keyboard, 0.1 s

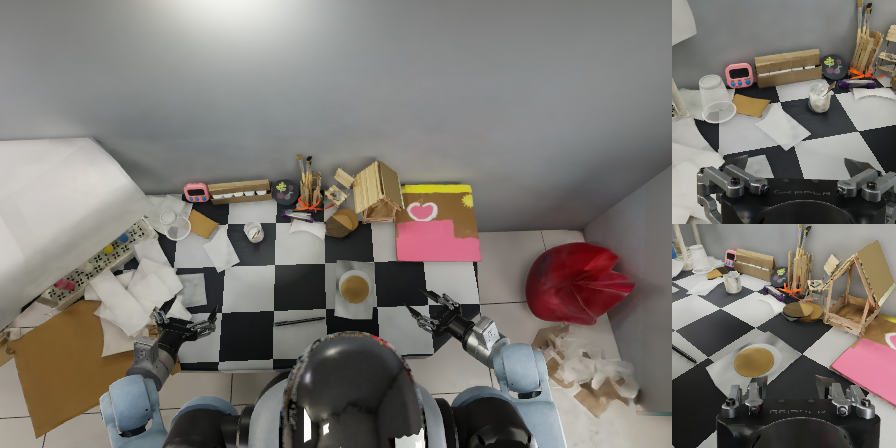R 203 1084 245, -58 55 60, 73 3 68, 54. L -334 1065 235, 16 60 78, 98 1 -21, 104. Camera 1197, 0 92 38, 100 -1 0

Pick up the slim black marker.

R> a26 f6 s3 q5 x24
